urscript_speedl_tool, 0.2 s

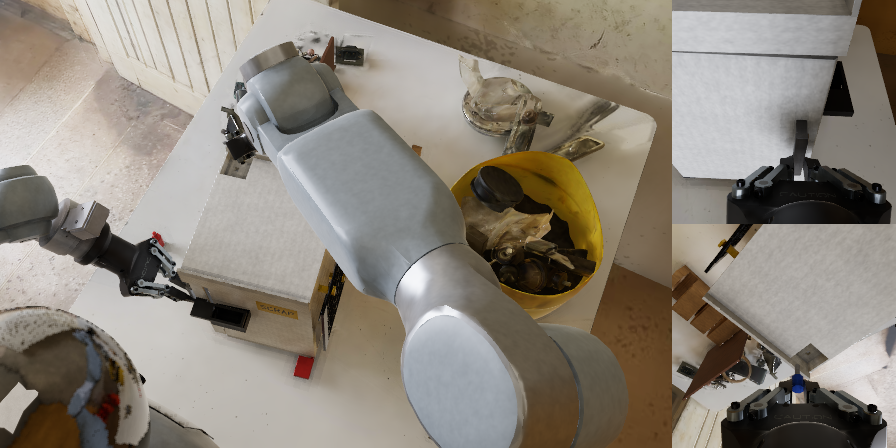R -115 821 540, -26 86 43, -86 -1 -51, 13. L -215 1043 407, 69 70 -17, -24 0 -97, 12. Camera 1156, 0 89 46, 100 0 0

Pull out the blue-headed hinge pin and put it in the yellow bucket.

speedl(in_tool([0.046, -0.052, -0.039, 0.06, 0.03, -0.03]), a=5) # right
rq_move(255) # right
speedl(in_tool([-0.017, -0.002, -0.006, 0.01, 0.19, -0.02]), a=5) # left
rq_move(255) # left
